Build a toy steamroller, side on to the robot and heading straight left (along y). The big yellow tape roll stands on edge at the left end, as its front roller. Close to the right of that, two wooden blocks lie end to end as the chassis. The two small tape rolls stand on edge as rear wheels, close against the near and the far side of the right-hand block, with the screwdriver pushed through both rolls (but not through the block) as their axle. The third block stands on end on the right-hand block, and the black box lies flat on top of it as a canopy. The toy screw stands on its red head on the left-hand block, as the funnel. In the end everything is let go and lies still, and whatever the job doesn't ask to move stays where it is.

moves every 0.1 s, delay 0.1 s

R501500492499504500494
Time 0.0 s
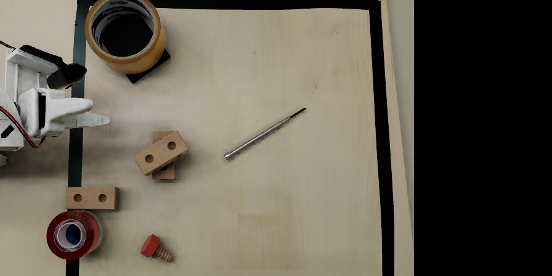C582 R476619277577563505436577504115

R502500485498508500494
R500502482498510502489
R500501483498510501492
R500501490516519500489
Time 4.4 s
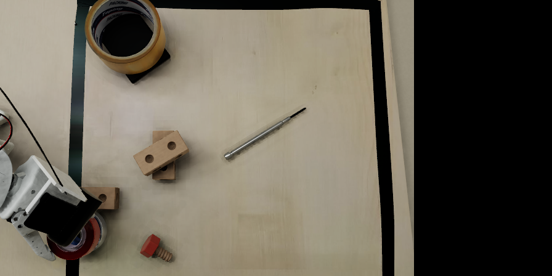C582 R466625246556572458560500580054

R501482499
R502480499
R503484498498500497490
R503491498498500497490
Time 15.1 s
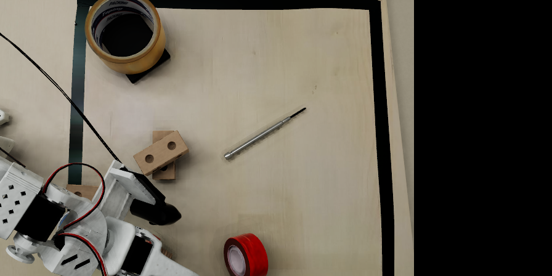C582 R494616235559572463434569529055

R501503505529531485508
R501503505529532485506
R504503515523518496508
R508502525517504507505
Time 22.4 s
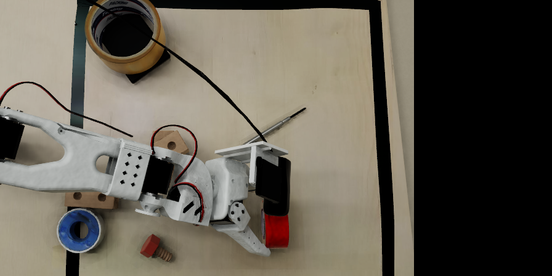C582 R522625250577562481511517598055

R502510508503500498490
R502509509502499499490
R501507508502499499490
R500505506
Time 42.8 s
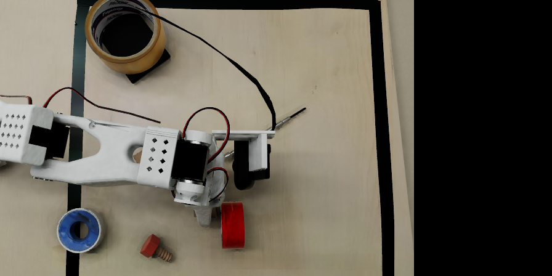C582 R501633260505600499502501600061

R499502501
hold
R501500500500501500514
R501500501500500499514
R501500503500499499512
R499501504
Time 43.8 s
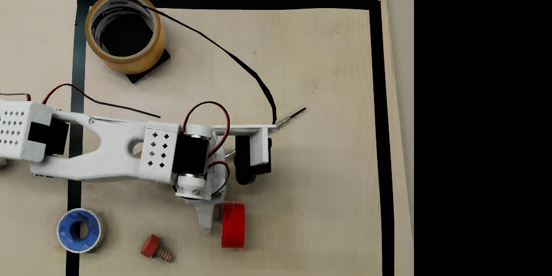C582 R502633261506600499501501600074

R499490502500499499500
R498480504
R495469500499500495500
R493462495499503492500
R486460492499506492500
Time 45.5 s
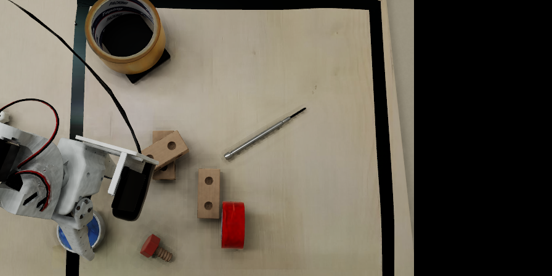C582 R478615254542589483533502594071

R482517492499510495500
R485515493499509495500
R491508496499506497500
R493507497500504499500
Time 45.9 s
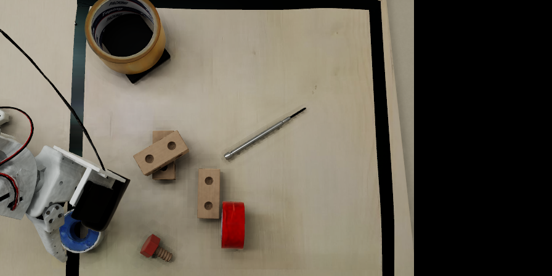C582 R472622251547585476544501590071

R493508495499505498500
R492509496500505498500
R494506497500505498500
R495506497500504499500
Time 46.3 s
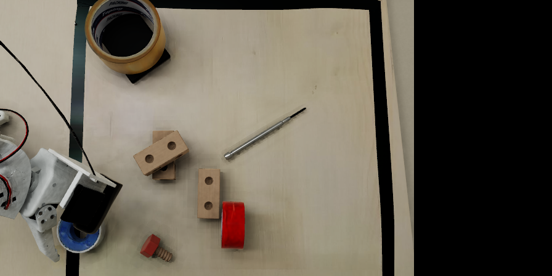C582 R469624251548583473548501587071

R495506496499504498500
R494506496499504498500
R495505497500504499500
R497503498
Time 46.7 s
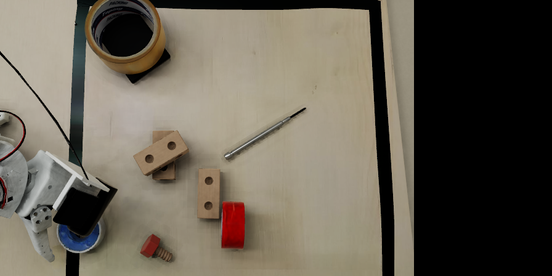C582 R468627250549582470552500586071

R498501499
R498500498
R498501498
R499501499
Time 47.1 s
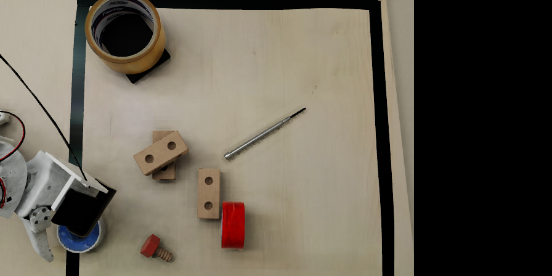C582 R468627249549581469553500585071

R498501499
R498501499
hold
hold
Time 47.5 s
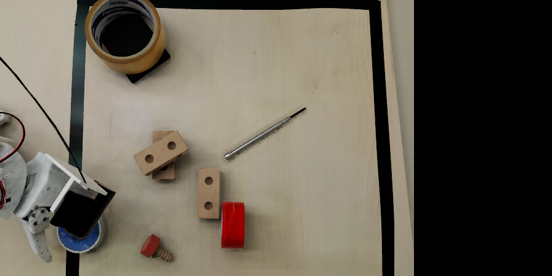C582 R467627249549582469554500584071

hold
R497509500499501500500
R494517499499503499500
R495513500
R496506498501502501489
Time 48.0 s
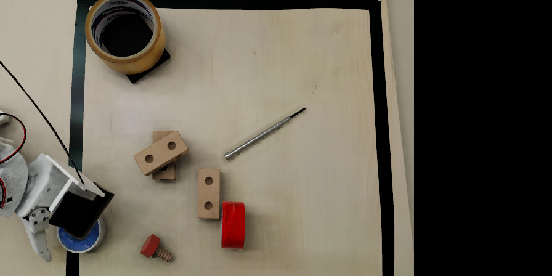C582 R466631249550580467556500583071

R497503495500504500489
R498503497500503500492
R499502500
R499501500500500501460
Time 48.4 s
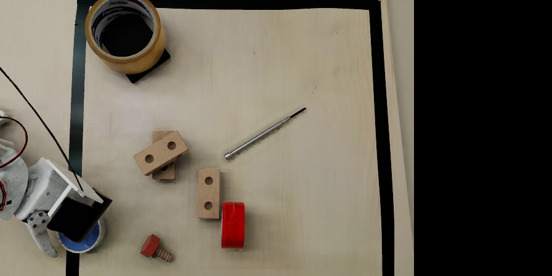C582 R465632248548580465559500581060

R500500500500500500460
R500500500500500500460
R500500500500500500460
R500500500500500500460
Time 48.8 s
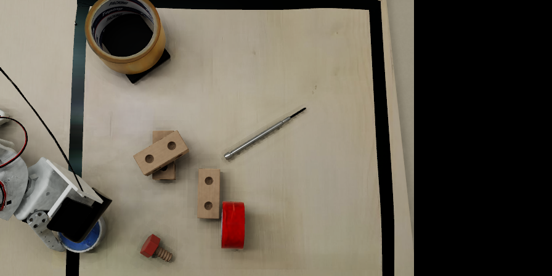C582 R465632248548580465559500581051

R501493499
R502485498
R502482499
R503481498498500497490
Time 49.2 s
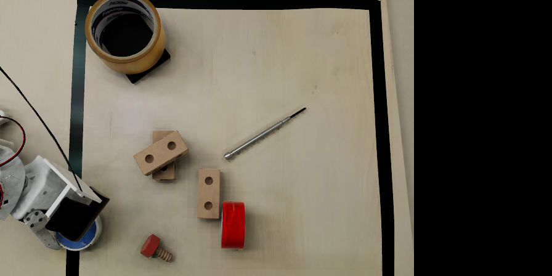C582 R464630248546583467559500581051

R503488498498500498490
R503493498
R502496499
R501497499
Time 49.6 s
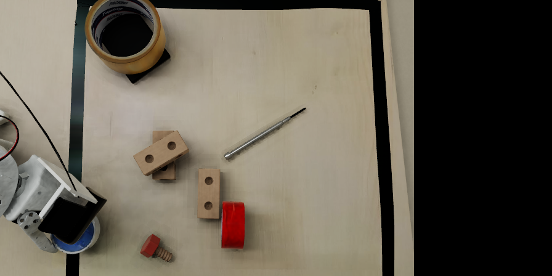C582 R465627248547582466559500581051

R502497499
R502497499
R501497499
R501498499
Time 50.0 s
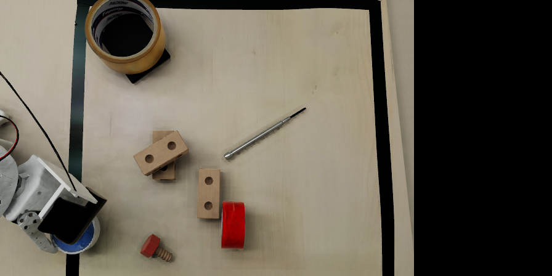C582 R465627248547581466559500581051

hold
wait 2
R510494500495494497490
R520488500491488494490
R524487499490487493490
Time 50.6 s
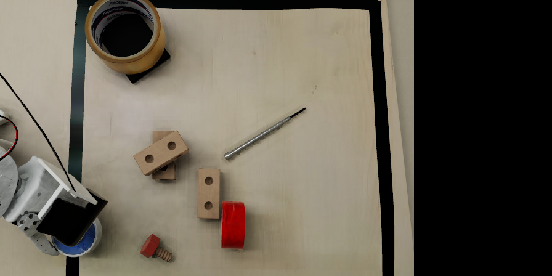C582 R467625247551578464557501582051

R523489500490488493490
R523491500490489493490
R524492500490489493490
R514495501480479504490
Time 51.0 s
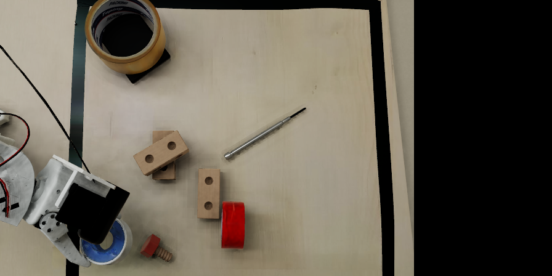C582 R476620245565566462544508589051

R504499502470471515490
R501501503468469518490
R500502503468469518490
R500502502467470518490
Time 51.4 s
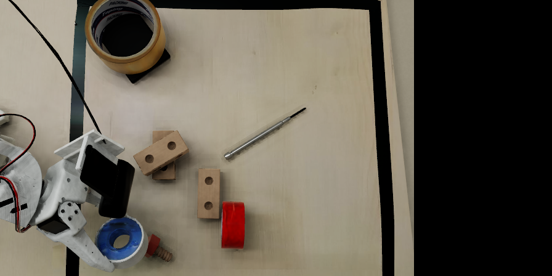C582 R479618245567563462501551586051

R500501501468470518490
R499502501468471518490
R499503502468471518490
R499503502468470519490
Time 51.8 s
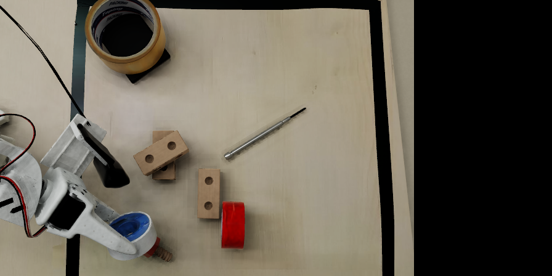C582 R480618246568563461451577540051

R499502501468471519490
R498502500468471519490
R499501500468472519490
R499501500469471519490
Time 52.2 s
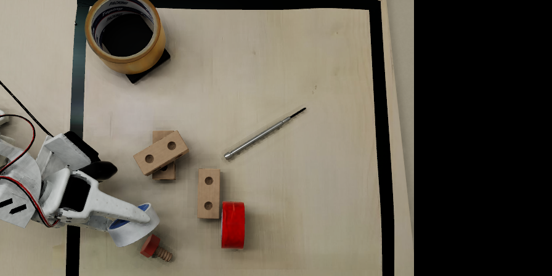C582 R480618246567563461427563475051

R499501500469471519490
R499502500469471519490
R500501500468471519490
R499501499468471519490
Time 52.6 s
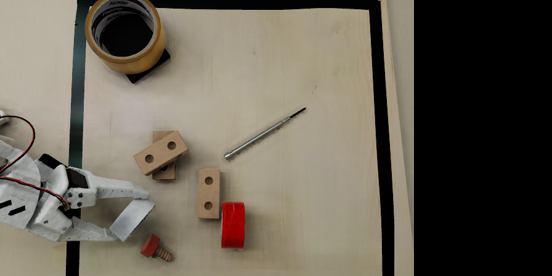C582 R480618246567562460439516423051

R500500499468470519490
R500501500469470519490
R500501500469470519490
R511499499477479507490
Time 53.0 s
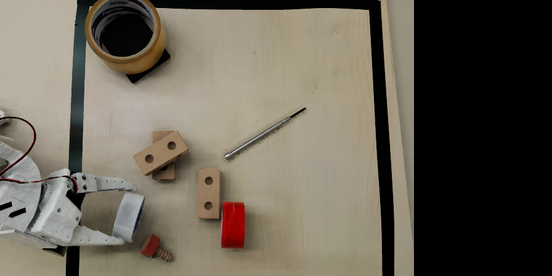C582 R480618246568562460482461410051

R523496498486488495490
R527497499488490492490
R527501500489490493490
R516503501494494496490
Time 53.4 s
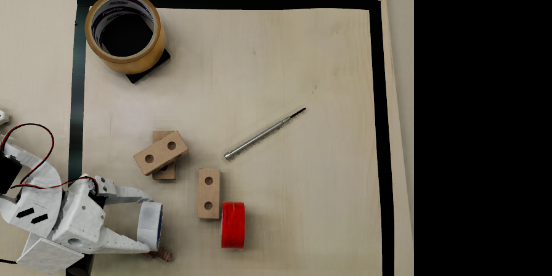C582 R488617244576550458494441419051

R510508502497496499490
R510511503498496500490
R509511503499496500490
R508509503499497500490
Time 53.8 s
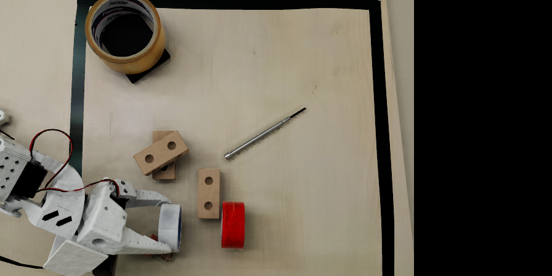C582 R492621243579546459496438422051

R506508504499497500490
R505507503
R504507503
R504506503
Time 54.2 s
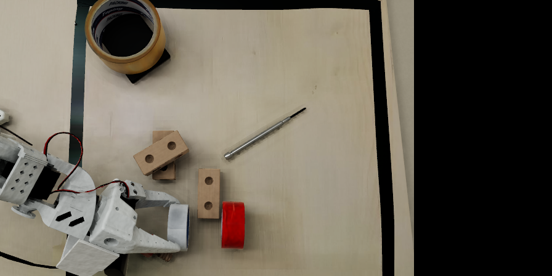C582 R494624243579546460496438422051

R505506503499497500490
R504505503
R503502504
R502501504
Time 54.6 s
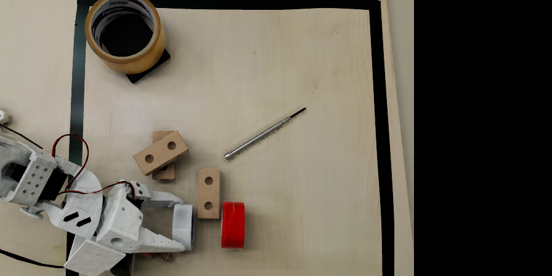C582 R495625243580545460496438422051

R501501503
R501501503
R501501503
R501501503
R500501502
hold
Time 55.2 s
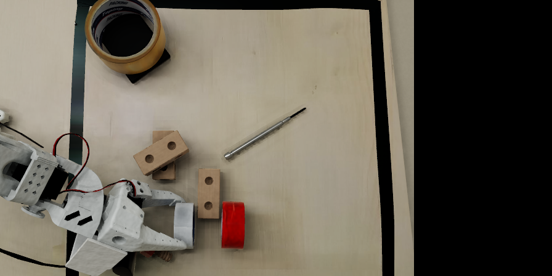C582 R496625244580545461497437422051

hold
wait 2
R499500498500501501514
R498499496500502501510
R498498495500502500512
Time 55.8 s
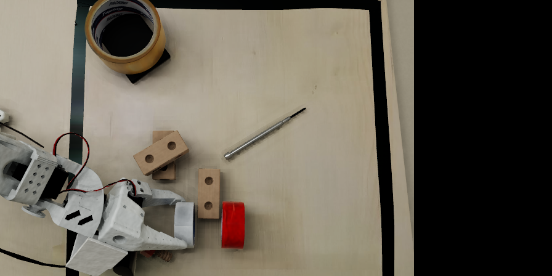C582 R496625244581545461498437422055

R499497494500503500505
R499498495
R500498497
R499498497
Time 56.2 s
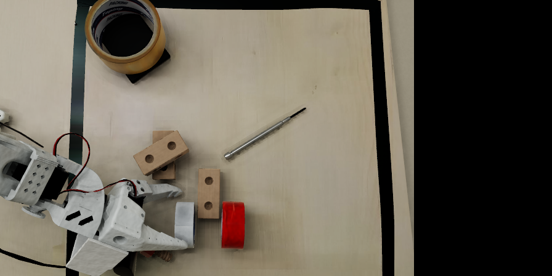C582 R496625244580545461498437422063

R499498497
R499499497
R499498497
R499500497
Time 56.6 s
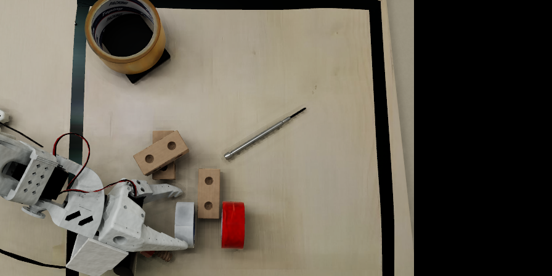C582 R496625244580545461498437422063

R500499498
hold
hold
hold
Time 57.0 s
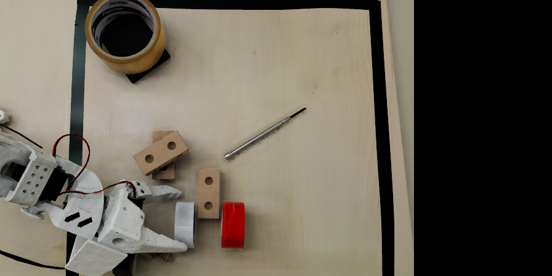C582 R496625243580545461497437422063

hold
R495495501502501501500
R490488502503502501500
R496483507505500502500
R503484512508498504500
R508482512509498504494
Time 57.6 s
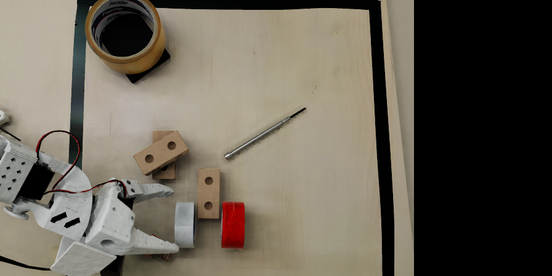C582 R493619244578550461498440420063

R510481513509498504494
R509482514509498505492
R509483515510498506495
R507489509522513497494
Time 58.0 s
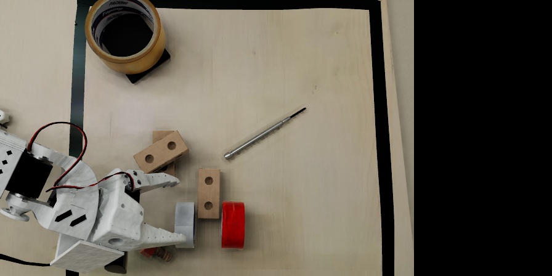C582 R496613248573561469503452412056

R504496505533527488500
R501501504536530487494
R500502503536530488495
R500503504536529488493
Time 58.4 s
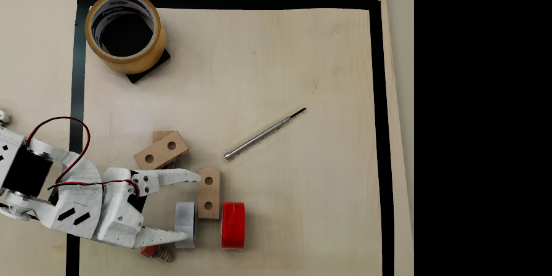C582 R498609248573562471463499407049

R499503504536530488500
R500503504537530488494
R500502504536529487500
R500504505536528488494
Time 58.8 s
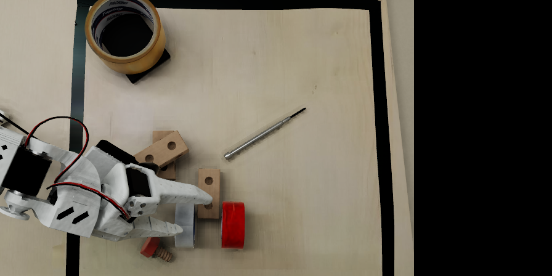C582 R498610248572563471433553448042

R500503505536528488500
R500503504537529488494
R501502504537529488495
R501502505536528488493
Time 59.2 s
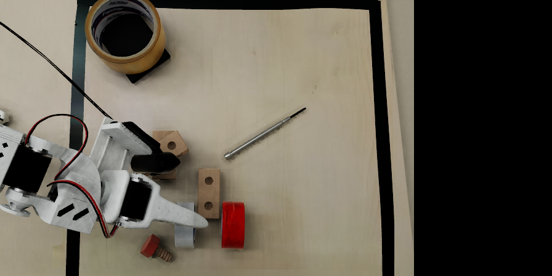C582 R497610248572563472439577516036

R501503505537529488495
R504500510525516499494
R509497516514502509500
R512497518511500511495
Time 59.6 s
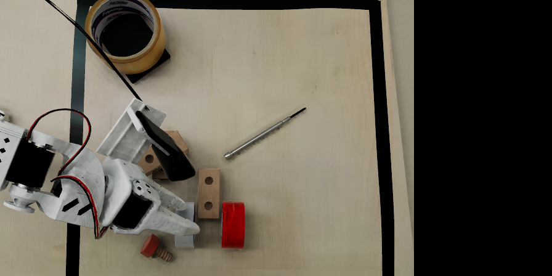C582 R498610250570568476459565564028

R512499518511500512500
R511505518510501513500
R512509518509502512500
R511517519509502513500
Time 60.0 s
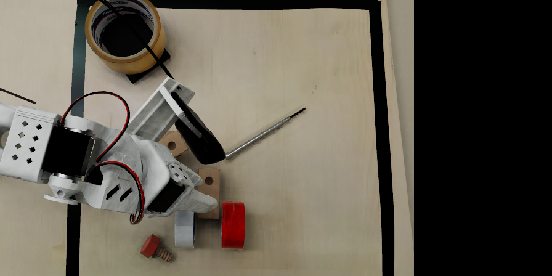C582 R503610256556582487451546574025

R512520519508503513500
R510524517507503513500
R508522514505502510500
R505519512503502508500
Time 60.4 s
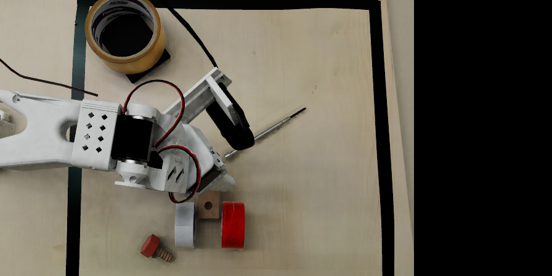C582 R507618262540591494448528581025

R504512510502501505500
R503510508501500504500
R502511507501500504500
R501511507501500504500
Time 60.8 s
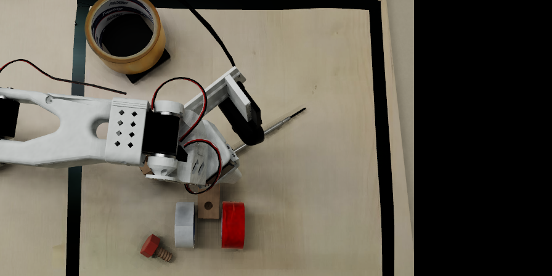C582 R509623264533594496448522582025

R501509507501501503500
R502508507501500502500
R501509506501500503500
R500509506501501503500
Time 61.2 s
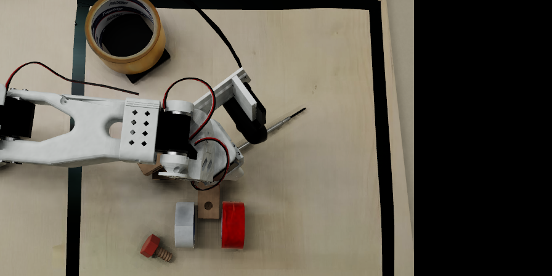C582 R509626265530595497448520583025

R501507506
R501504505
R500503505
R500502505
